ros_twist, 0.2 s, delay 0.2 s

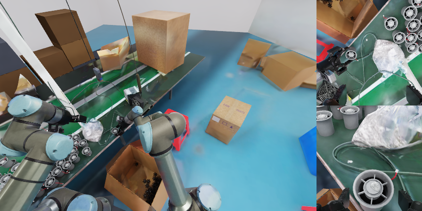R 536 263 42, -7 70 -71, 100 10 0, 75. L 374 367 406, 46 2 -89, 0 100 3, 88. Camera -89 -65 970, 69 -4 -72, -8 -100 -2

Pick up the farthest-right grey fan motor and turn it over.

right_twist: {linear: {x: 0.002, y: -0.001, z: 0.002}, angular: {x: 0.01, y: 0.00, z: -0.03}}
right_gripper: {position: 0.035}
left_twist: {linear: {x: 0.000, y: 0.000, z: 0.000}, angular: {x: 0.00, y: 0.00, z: 0.00}}
left_gripper: {position: 0.088}
